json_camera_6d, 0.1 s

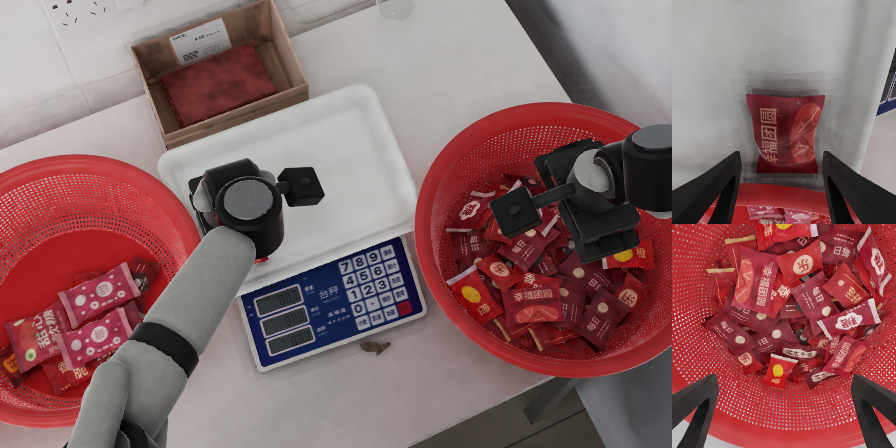R 270 -1 1081, 0 40 92, -32 -87 38, 84. L -127 22 1152, -7 43 90, 37 85 -38, 52. Camera 1181, 0 -41 -91
{"right": {"position": [0.270, -0.001, 1.081], "rotation": [-0.947, 0.294, -0.125, -0.320, -0.867, 0.381], "gripper": 0.084}, "left": {"position": [-0.127, 0.022, 1.152], "rotation": [0.928, -0.303, 0.216, 0.366, 0.850, -0.379], "gripper": 0.052}}

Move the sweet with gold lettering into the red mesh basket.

{"right": {"position": [0.270, -0.001, 1.081], "rotation": [-0.948, 0.292, -0.125, -0.318, -0.868, 0.381], "gripper": 0.085}, "left": {"position": [-0.126, 0.025, 1.159], "rotation": [0.929, -0.302, 0.214, 0.364, 0.850, -0.380], "gripper": 0.053}}
